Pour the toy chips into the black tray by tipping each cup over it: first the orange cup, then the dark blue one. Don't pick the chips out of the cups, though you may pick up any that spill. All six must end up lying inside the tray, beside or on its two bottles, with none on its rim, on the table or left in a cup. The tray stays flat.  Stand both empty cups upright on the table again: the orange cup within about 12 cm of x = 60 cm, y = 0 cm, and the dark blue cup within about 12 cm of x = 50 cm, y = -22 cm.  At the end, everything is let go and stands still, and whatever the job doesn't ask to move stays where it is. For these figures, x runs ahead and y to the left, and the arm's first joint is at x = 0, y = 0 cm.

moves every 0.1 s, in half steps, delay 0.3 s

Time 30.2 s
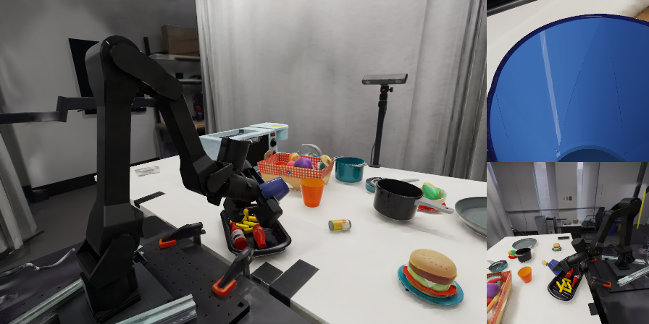C515 R516567408564545563458452577062

R501500498521514519490
R500500500538526539490
R501502498549532550504
R500500500557538559500
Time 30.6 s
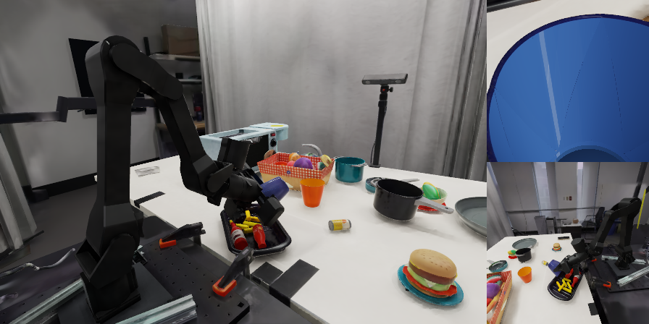C515 R516567408563545563457454577062

R500498500559540561500
R503498500561542562490
R500500500562542563490
R500502500562542563490
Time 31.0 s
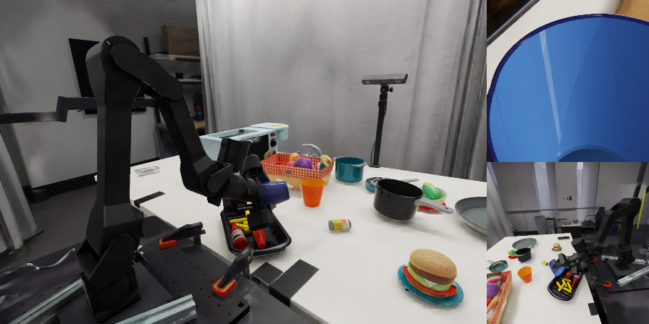C515 R516568408563546563496421561062

R501500498562542563504
R501500498559540561500
R500500500557536557500
R500500500533522532490
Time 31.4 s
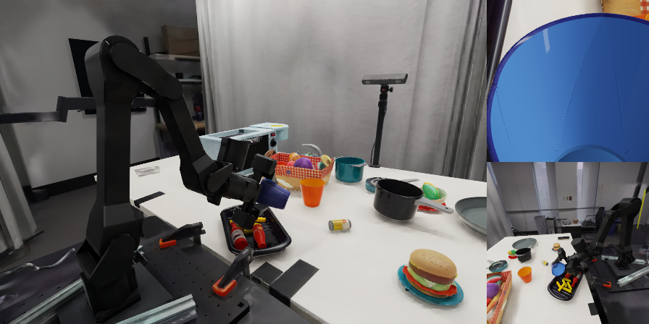C515 R516568408563546562547413517062

R501500498510508510490
hold
R501502498500500500504
hold
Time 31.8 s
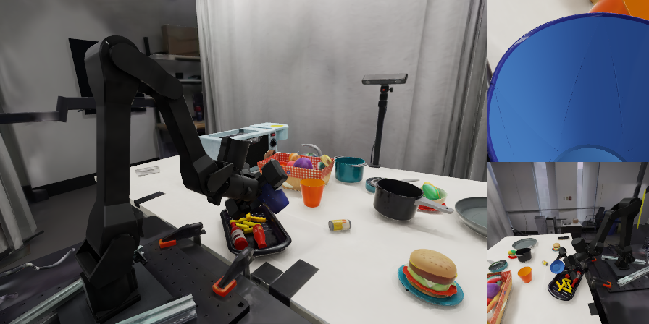C515 R516567408563546563570432479062

hold
R500502500499500502490
hold
hold
